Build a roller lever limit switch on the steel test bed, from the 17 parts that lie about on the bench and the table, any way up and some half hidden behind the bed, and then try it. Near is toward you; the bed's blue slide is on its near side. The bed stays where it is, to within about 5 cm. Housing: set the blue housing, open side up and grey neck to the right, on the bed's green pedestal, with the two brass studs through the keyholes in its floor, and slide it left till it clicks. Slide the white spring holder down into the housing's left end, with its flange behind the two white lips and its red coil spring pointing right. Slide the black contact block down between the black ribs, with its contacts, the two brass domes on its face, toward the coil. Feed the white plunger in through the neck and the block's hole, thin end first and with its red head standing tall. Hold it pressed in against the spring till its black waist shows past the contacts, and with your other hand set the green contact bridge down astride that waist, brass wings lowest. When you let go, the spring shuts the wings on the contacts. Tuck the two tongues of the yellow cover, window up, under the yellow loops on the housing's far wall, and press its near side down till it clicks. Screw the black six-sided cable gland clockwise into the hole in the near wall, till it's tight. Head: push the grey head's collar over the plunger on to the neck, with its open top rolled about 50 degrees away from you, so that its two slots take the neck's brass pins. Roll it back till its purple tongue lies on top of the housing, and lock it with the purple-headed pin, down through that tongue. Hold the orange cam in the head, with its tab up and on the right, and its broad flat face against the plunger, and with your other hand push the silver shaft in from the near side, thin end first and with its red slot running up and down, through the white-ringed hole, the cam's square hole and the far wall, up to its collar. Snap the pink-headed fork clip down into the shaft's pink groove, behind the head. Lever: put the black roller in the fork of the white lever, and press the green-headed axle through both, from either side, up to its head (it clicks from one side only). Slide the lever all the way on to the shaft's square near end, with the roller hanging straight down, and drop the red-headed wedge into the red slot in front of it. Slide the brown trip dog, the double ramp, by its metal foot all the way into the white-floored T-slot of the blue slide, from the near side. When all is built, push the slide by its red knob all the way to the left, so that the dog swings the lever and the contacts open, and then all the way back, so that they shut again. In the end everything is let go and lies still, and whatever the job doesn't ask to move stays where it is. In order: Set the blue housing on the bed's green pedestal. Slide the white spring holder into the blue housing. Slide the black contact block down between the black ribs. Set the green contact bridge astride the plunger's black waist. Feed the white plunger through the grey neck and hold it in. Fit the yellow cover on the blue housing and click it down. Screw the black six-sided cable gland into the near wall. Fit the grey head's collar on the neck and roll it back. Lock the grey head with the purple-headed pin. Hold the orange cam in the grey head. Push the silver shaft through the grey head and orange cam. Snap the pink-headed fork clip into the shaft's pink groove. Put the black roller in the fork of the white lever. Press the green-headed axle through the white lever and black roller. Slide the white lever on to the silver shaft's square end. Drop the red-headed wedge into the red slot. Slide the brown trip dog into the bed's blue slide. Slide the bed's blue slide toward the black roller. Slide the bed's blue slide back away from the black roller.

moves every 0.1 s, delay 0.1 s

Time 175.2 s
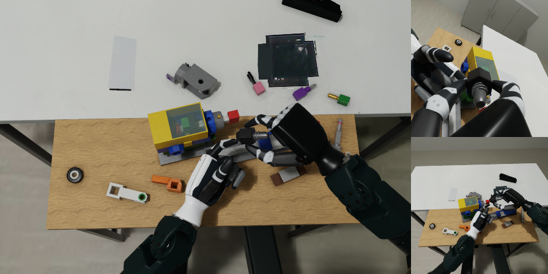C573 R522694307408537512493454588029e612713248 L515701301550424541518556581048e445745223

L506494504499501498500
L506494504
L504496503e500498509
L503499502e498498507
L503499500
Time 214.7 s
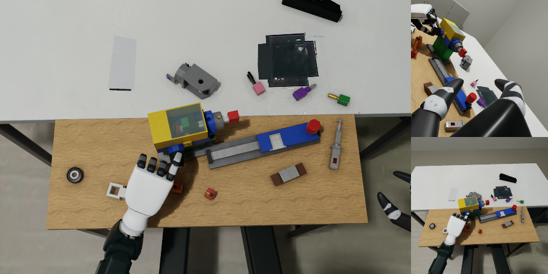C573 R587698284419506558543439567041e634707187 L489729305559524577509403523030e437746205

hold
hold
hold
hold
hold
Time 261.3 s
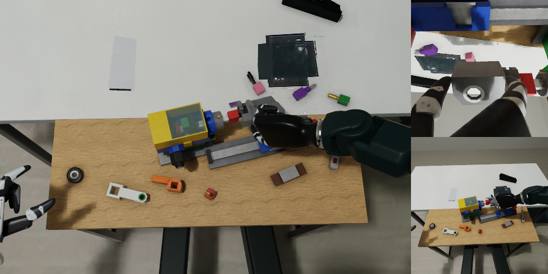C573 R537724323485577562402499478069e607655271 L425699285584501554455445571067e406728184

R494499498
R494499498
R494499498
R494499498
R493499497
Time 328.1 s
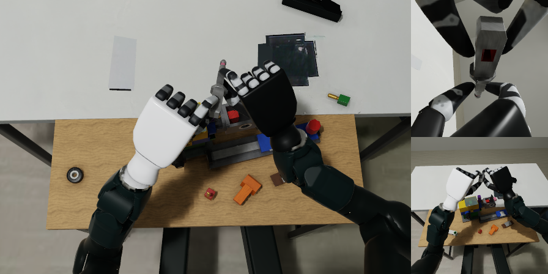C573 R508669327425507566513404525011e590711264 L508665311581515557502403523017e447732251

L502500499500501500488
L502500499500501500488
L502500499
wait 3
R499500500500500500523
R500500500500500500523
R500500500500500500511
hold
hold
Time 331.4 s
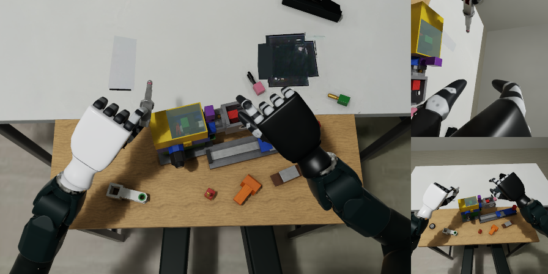C573 R517678314431537562484408537033e601714255 L475692316571539559520409536018e411727233

R504514491497500492500 L480524501495499504490e473482487
R505514492497500492500 L481526499495499506490
R504518490496500490500e505501495 L482530495495500506490
R504521488496499488500e505501495 L479534495495500506490
R502515490497499493500 L483527497496499504490e482485488
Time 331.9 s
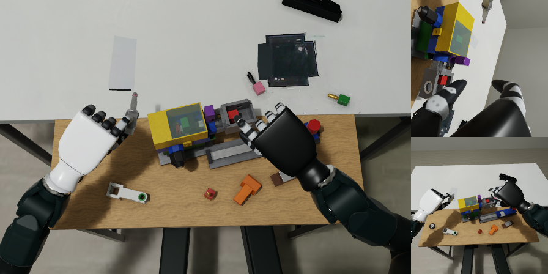C573 R517687309438552558469415543033e605713254 L466703315568548556527413542018e401722227

R503516491497500492500 L486527494496499505490e480483488
R503521489496500490500 L485532489496500508490
R503523487495499488500 L484535487497500508490
R503513492497500492500 L488526491497500506490
R503517491497500490500 L495524487498501506490e490490490
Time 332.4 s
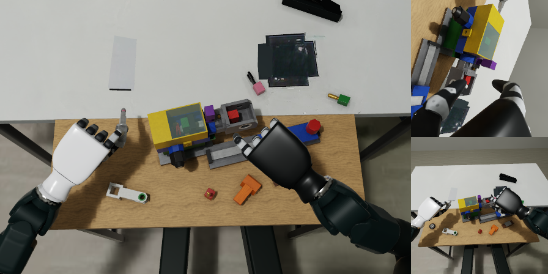C573 R518696304446565554457424548033e606713253 L459715313563555554533417546018e395717221

R503526486495499486500 L499525482500503507490e489489488
R502520488496499489500 L500519485500503506490
R502519489497499489500e497500502 L503516486500502504490
R502526487495499486500e495501503 L505511486502502504490
R500521489496499490500 L505507489502502503490e496495496
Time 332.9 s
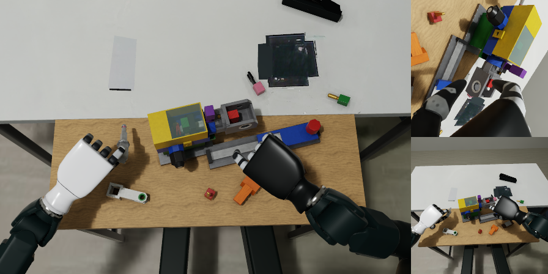C573 R520708298462579547442440554033e607712253 L459725306560561552541421545018e392715216

R498520488496499490500 L502504494e495493500
R500526487495499486500 L500503498
R498521488496498490500
R498519491496499490500
R500527488494499486500
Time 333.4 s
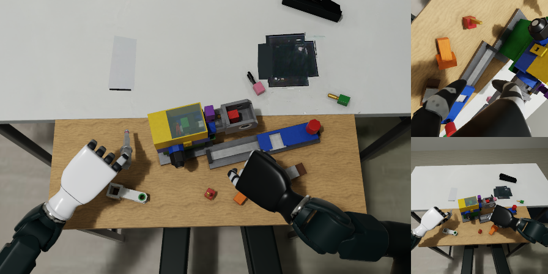C573 R520720292476589540431456558033e605712255 L460728304560562551543422545018e391714215

R497520490496498490500
R497518493496499490500
R499524492495499488500 Le496494502
R497521493496498490500 Le496494502
R497516496497499491500e491492512
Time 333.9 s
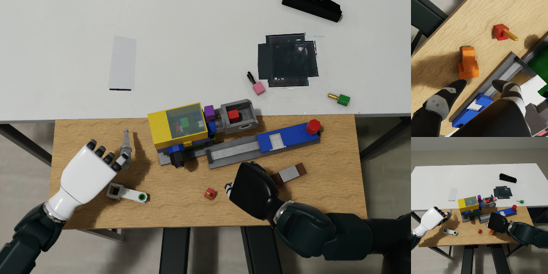C573 R521733287497595530423478560033e599712258 L460727304559562552543421544018e390713216

R499515497497500491500e492488514
R499511500498500492500
R499507502498500494500
R498506500498499496500
R498506500
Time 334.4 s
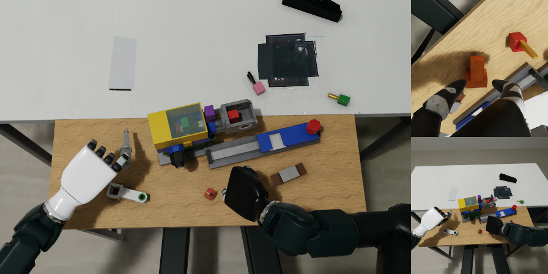C573 R522739286509596526421491561033e596710262 L460727304559562552544422544018e390712216

R499508500499499498500e500488508
R500509500499500497500e501486509
R502504504500500497500
R501503506
R501504502
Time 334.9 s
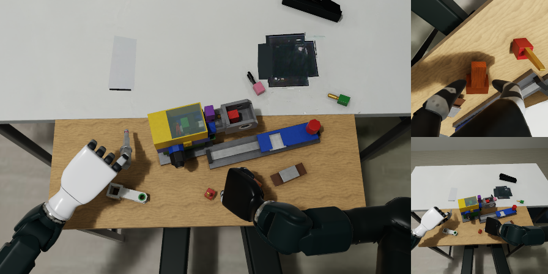C573 R521743286513596524420495560033e595707265 L460727304559562551544422544018e390712216

R501503500e501493504
Re500493504
R500499502
R500498502
hold
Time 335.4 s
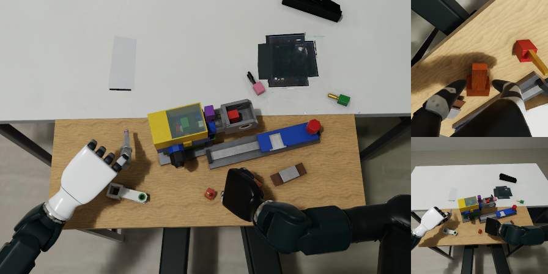C573 R522745286514596524420496560033e595705266 L460727304559562551544422544018e390712216

hold
hold
hold
R500506500499500499500
R501512501
R501513500498500499500
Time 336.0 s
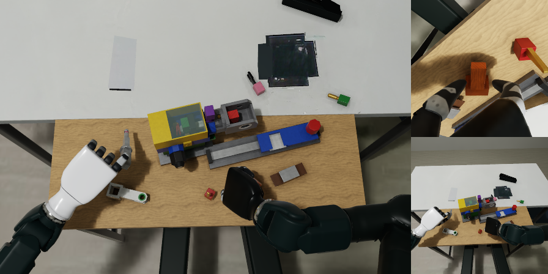C573 R522745287514596524420496560033e595705266 L460727304559562551544422544018e390712216

R502511500
R502510500
R502510500
R502510500e502499499
R502507500e502498500
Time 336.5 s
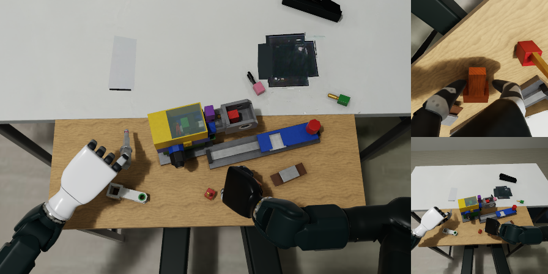C573 R522749288514596523420497560033e596706265 L460727304559562551544422544018e390712216

R502505502
R501505502
R501504501500500500463
R501502500500500500463
R501501500500500500486
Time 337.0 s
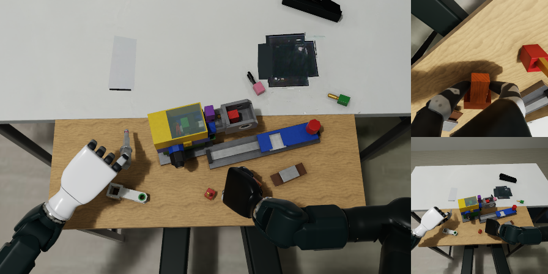C573 R522751288514596523420498560020e596706265 L460727304559562551544422544018e390712216

R501501500500500500485
R501501500500500500485
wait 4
R500489500 L502477500500501502490
R500476500 L505455500501501504490
R500463503497502504490 L513439501505502509490
R498455509495504509490 L521438501506503511490
R501456515493507512490 L536444500508504514490
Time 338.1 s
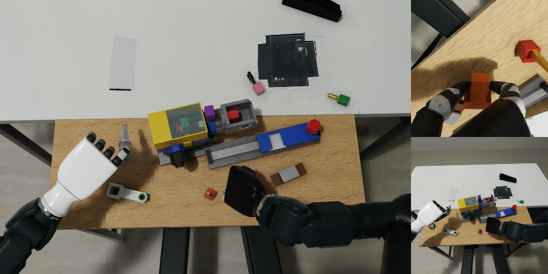C573 R522744287511598516421498562020e597703266 L463713304555566551550425544018e387705222

R502461518492508513490 L544449502509504517490
R504468520492508512490 L548463500509506516490
R504473519493508510490 L546473501509506514490
R504478517494506508490 L540484501507504512490e529501548
R502477517493506510490 L538497500507505514490e532505543
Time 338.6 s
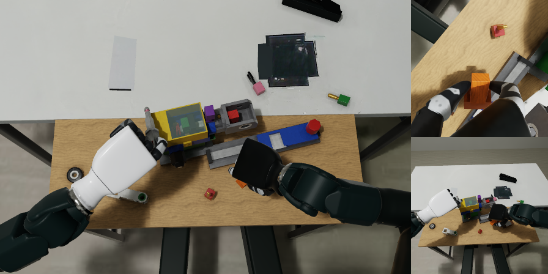C573 R523728293491600501430493571020e603696267 L480698304539574555570437535018e393699244

R502474520491507512490 L538507500508505516490
R502481516495506508490 L527508499505504511490
R502482516494506508490 L515502498502503503490
R500477517491506511490 L502498501
R501473524490508514490 L499500502
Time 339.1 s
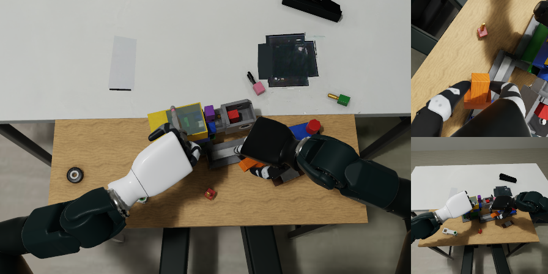C573 R523718300474596488439493579020e605694266 L492700303530576558581447526018e404701257

R501474524489509514490 L499500502
R501476523489509513490 L499500502
R500477523490508513490 L499500502e498495501
R499478522490507514490 Le498495501
R498479522489508515490
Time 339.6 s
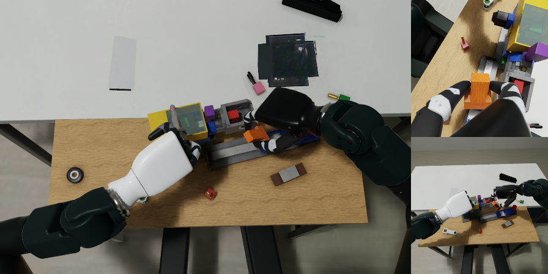C573 R525707311449583477453496588020e605693267 L492700303530575559581448526018e404700257

R498481521489508514490
R498482520489507514490
R497484520488507515490
R497485520488508514490
R497488519488508514490
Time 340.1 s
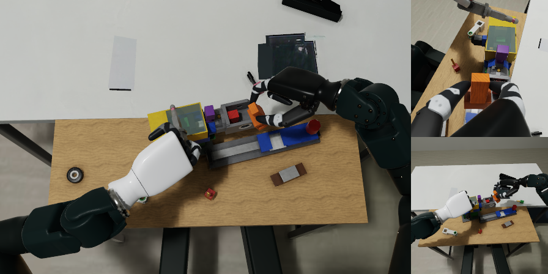C573 R526698322427562471466504594020e601694268 L492700303530575559581448526018e403700257

R496490518489507515490
R496495517489507515490
R496500515488508514490
R496509510488507513490
R496513506490505511490
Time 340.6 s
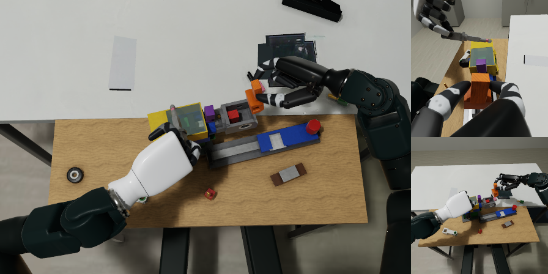C573 R526694331411537474477514596020e597698269 L492700303530575559581448526018e403700257

R496515503492503509490
R496510501495502506490
R496507499498501503490
R497505499
R497505499
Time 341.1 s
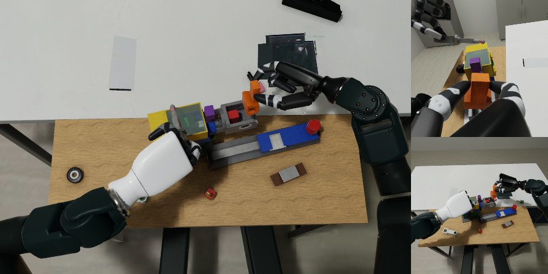C573 R526700332407526476481521596020e595704267 L492700303530575559581448526018e403700257

R498505499
R498506499
R498504500
R497501500
R497499500
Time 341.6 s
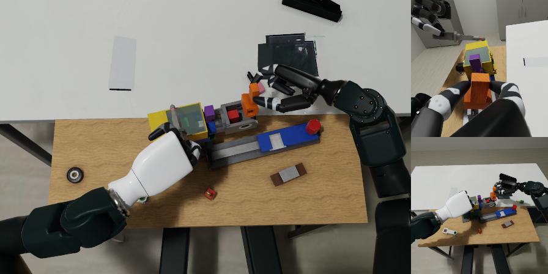C573 R526703332406525475480521596020e594705266 L492700303530575559581448526018e403700257

R497498499
R498498499
R498499500
R498499500
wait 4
R500503500
R500506500
R499505500
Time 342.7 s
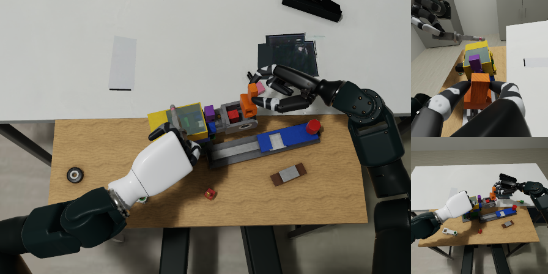C573 R525703332406525475480520596020e594706266 L492700303530575559581448526018e403700257

R500507500500499500490
R500508500
R500507500
R499506499
R499506499
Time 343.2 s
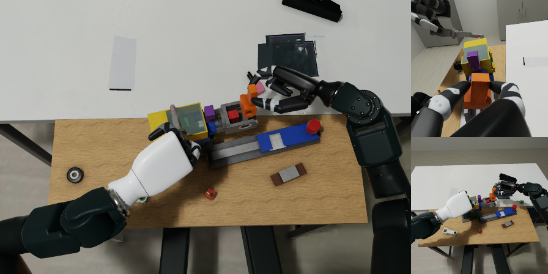C573 R525705333406525475480519596020e593706266 L492700303530575559581448526018e403700257

R500507499
R500508499
R499505500
R499503501
R499501502
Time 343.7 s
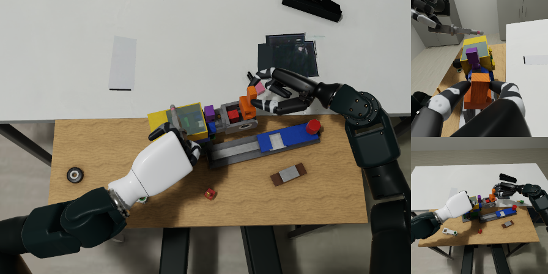C573 R525707333406525475480520596020e593707265 L492700303530575559581448526018e403700257

R499501503
R498501502
R498500502
R498501502
R498501503
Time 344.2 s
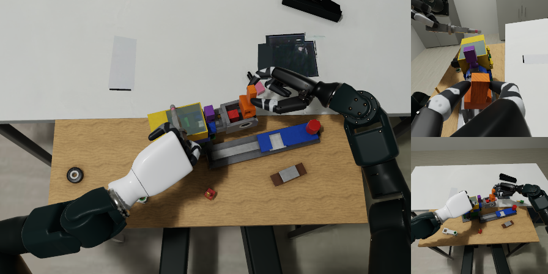C573 R525708334406524475480520596020e592707266 L492700303530575559581448526018e403700257

R500500500
hold
R501500500
hold
hold
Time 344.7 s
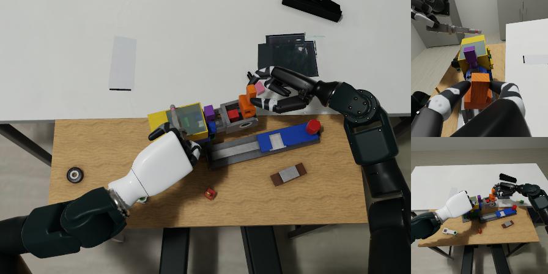C573 R525708334406524474479520596020e592707266 L492700303530575559581448526018e403700257

R500502499501500500490
R500502497503500501490
R501503497504500501490
R501504497504500501490
R501504497503500500490
R501504497503501500490
R501504497504500501490
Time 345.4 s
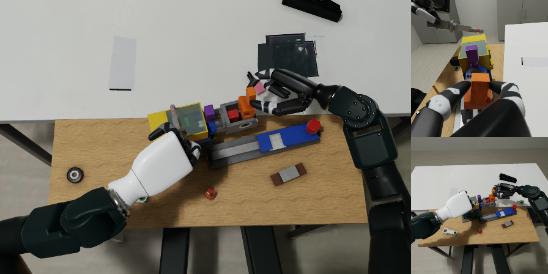C573 R525708333406525476479514597020e592709265 L492700303530575559581448526018e403700257

R502505496505500501490
R501505496504500501490
R501505496504500501490
R501506497504500501490
R501506496504500501490
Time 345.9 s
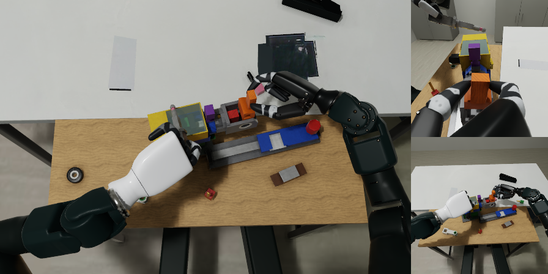C573 R525709331406526478479505598020e593711262 L492700303530575559581448526018e403700257

R501506496505500502490
R501506495506500502490
R501507495505500502490
R502507496505500501490
R501508497
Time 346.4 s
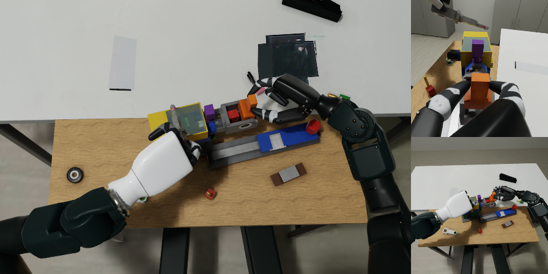C573 R526711330405525481479496598020e593714260 L492700303530575559581448526018e403700257

R500508498
R499508498
R498507498
R498506499
R498506499
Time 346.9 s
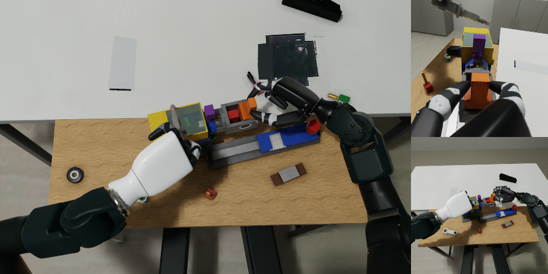C573 R526714330405525482480493598020e593716259 L492700303530575559581448526018e403700257

R498505499
R498505498
R499505498
R498506498
R499504499
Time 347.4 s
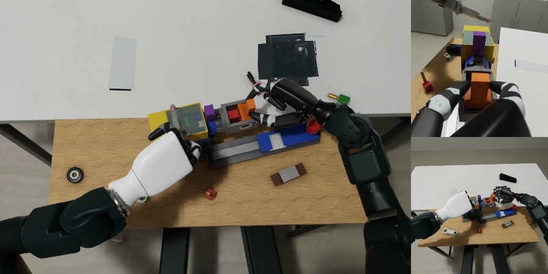C573 R525715329405525482480492598020e592716259 L492700303530575559581448526018e403699257

R499503499
R499502499
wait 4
R499499500499500499490
R499498500
hold
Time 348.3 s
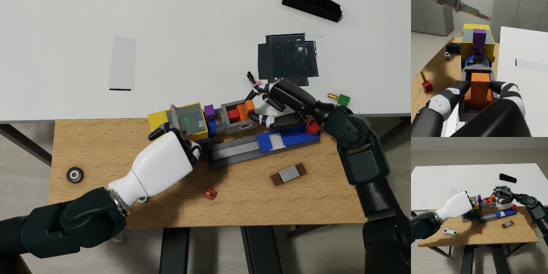C573 R525716329405525482480493598020e592717258 L492700303530575559581448526018e403699257

hold
hold
hold
L502483512501500502490
L504466524501500504490
L513451530504501507490
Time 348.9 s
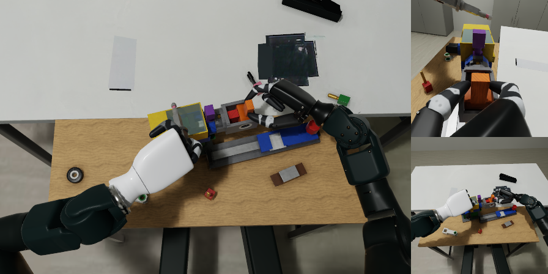C573 R524716329405526482480494598020e592717258 L492699304530576558582448526018e404698258

L522445529506501509490
L533457516506503510490
L539470504505503510490e537456534
L541481496504504511490e538459528
L538493491504504511490
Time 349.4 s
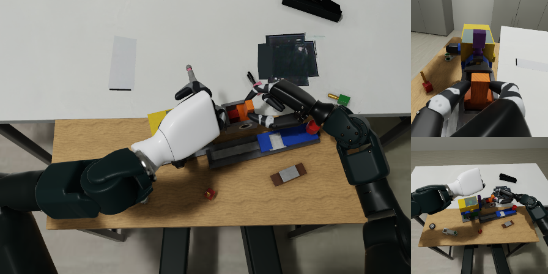C573 R524716329405526482480494598020e592717258 L503680314518576563589461522018e418677276

L538502487504503510490
L538510484503503510490
L535518481502504509490e538490513
L530521481503503508490e534494510
L526525481503502509490
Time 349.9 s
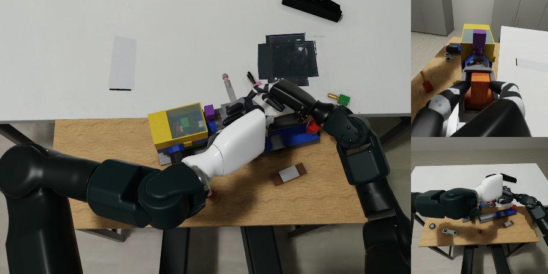C573 R524716329405526482480494598020e592717258 L519683309508574566595474518018e436669284

L517518487501502505490
L515520486500503504490
L512526488501501504490e518507502
L515535483501501506490e524510502
L510525487500502505490
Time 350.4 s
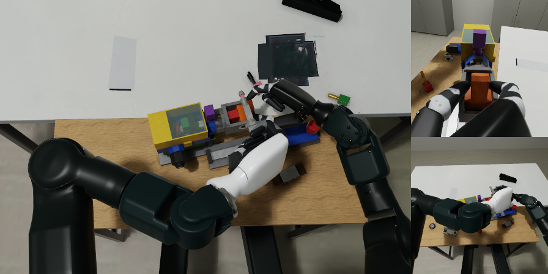C573 R524716329405526482480494598020e592717258 L526694303503572569597482515018e447671286

L508525487500502504490
L506530489501500503490
L508539484499501504490e517522498
L506529487498501503490e511511499
L503527490499501503490
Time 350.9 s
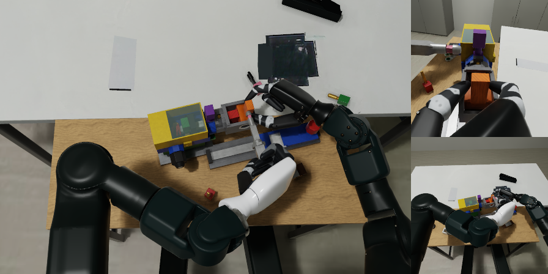C573 R524716329405526482480494598020e592717258 L530707297500571570598487513018e454679286

L503529491501500503490
L502536488500500503490
L501529489
L499524492498500502490
L499520495
